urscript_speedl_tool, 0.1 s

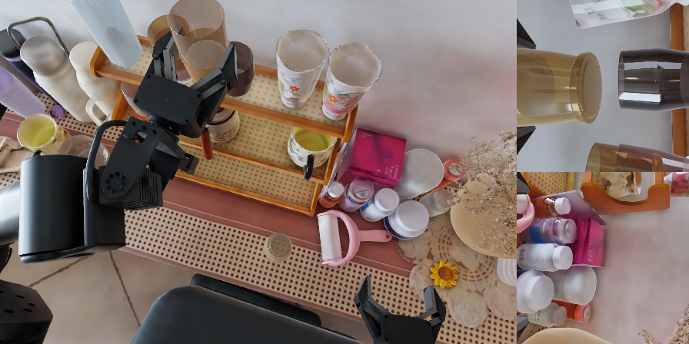R 253 635 11, 15 27 95, 99 0 -15, 104. L -70 364 302, 39 -12 91, -92 0 39, 68. Camera 814, 0 95 32, 100 0 0

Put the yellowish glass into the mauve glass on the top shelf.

speedl(in_tool([0.000, 0.000, 0.000, 0.00, 0.00, 0.00]), a=5) # right
rq_move(3) # right
speedl(in_tool([0.017, -0.016, 0.078, -0.16, 0.01, 0.03]), a=5) # left
rq_move(135) # left
